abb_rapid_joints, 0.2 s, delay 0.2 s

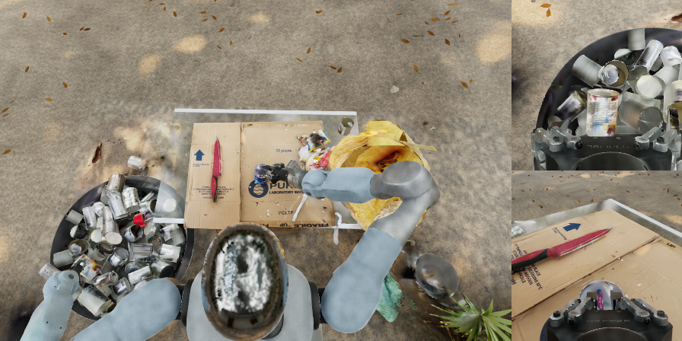R joints 38 53 -111 98 90 12 4, 542 -15 529, 47 67 -58, 82 -57 0, 19. L joints -43 34 110 -91 -108 13 -22, 128 747 408, 28 42 -86, 83 -56 0, 97. Camera -26 -28 1692, 43 3 -90, 2 -100 -2
T_ROB_R: MoveAbsJ [38.3,53.0,-110.6,97.7,90.3,12.3,4.2], vmax, fine, tool0;
T_ROB_R: g_MoveTo 19.1;
T_ROB_L: MoveAbsJ [-43.2,33.8,109.8,-91.0,-107.7,13.5,-22.1], vmax, fine, tool0;
T_ROB_L: g_MoveTo 97.5;

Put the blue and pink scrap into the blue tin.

T_ROB_R: MoveAbsJ [46.7,47.0,-111.8,104.7,90.8,7.9,2.6], vmax, fine, tool0;
T_ROB_R: g_MoveTo 60.4;
T_ROB_L: g_MoveTo 97.6;
